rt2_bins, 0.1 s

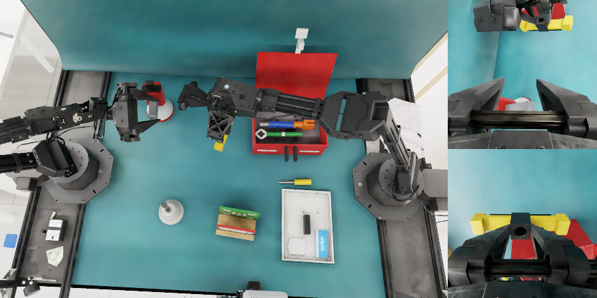R 139 25 107, 0 -5 -100, 96 -29 1, 28. L 137 216 189, 35 -75 -56, -87 -5 -48, 42. Camera -254 9 988, 34 2 -94, 5 -100 0

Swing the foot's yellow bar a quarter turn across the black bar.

0 124 137 121 128 128 101 206 119 125 119 115 148 141 85
